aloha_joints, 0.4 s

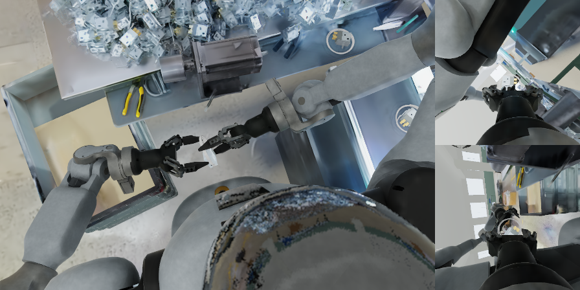R joints -160 -44 61 112 137 -9 -37, 223 23 60, -10 96 -26, -7 -27 -96, 84. L joints 75 -40 2 -97 124 -15 -67, 224 19 58, -15 -99 -1, 73 -11 -68, 102. Camera 85 35 910, 17 -5 -98, -30 -95 0
[1.318, -0.692, 0.037, -1.701, 2.168, -0.257, -1.178, 1.00, -2.792, -0.768, 1.067, 1.962, 2.396, -0.165, -0.651, 0.83]

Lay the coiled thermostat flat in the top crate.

[1.314, -0.703, 0.045, -1.709, 2.174, -0.264, -1.168, 0.66, -2.757, -0.810, 1.011, 1.962, 2.425, -0.132, -0.688, 0.66]
